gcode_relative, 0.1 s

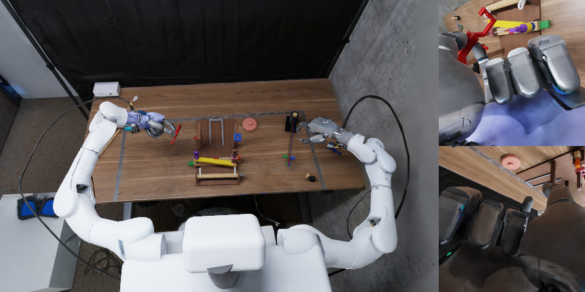R 492 -369 274, 16 39 -91, -95 -20 -25, 21, tips -59 -151 235, -56 -177 235, -27 -148 136, -6 -149 133, 15 -156 127. L 496 172 317, -58 -73 -36, 60 -9 -80, 8, tips -49 163 224, -50 180 226, -23 156 128, -5 159 123, 14 165 116. Camera -113 17 1304, 48 -2 -87, -4 -100 0

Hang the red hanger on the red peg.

T1 G91 G1 X0.0 Y0.0 Z0.0 A0.0 B0.0 C0.0 S23.1
T2 G91 G1 X-0.7 Y-5.1 Z-1.0 A-0.3 B3.6 C2.0 S0.0
